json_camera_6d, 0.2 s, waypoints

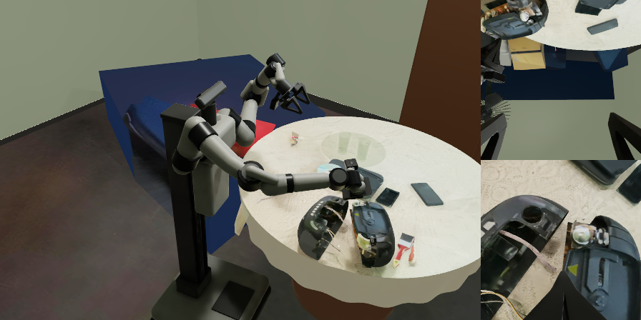R 420 129 1612, 10 36 93, 99 -14 -5, 0. L 253 -215 1727, 72 70 7, 43 -52 74, 89. Base. Camera 1241, 0 -83 -56
{"right": {"position": [0.420, 0.129, 1.612], "rotation": [-0.115, -0.924, 0.365, 0.988, -0.143, -0.051], "gripper": 0.000}, "left": {"position": [0.253, -0.215, 1.727], "rotation": [-0.548, 0.498, 0.672, 0.433, -0.519, 0.737], "gripper": 0.089}, "base": [0.000, 0.000, 0.000]}

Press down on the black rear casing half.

{"right": {"position": [0.420, 0.129, 1.612], "rotation": [-0.115, -0.923, 0.366, 0.988, -0.143, -0.051], "gripper": 0.000}, "left": {"position": [0.253, -0.215, 1.727], "rotation": [-0.548, 0.497, 0.673, 0.434, -0.519, 0.737], "gripper": 0.089}, "base": [0.010, -0.001, -0.003]}
